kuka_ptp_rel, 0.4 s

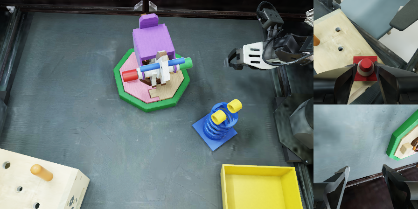R joints -39 -29 67 -6 15 49, 170 -257 87, 40 45 -80, -24 89 38, 59. L joints -44 -52 58 -9 44 8, -178 318 186, -53 -39 -75, -64 77 6, 23. Camera -261 -11 699, 44 -4 -90, 1 -100 5

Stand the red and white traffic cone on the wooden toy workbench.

L: PTP_REL {A1 -0.11, A2 0.18, A3 1.79, A4 -0.09, A5 -2.16, A6 0.19}
L: GRIP(0.0)
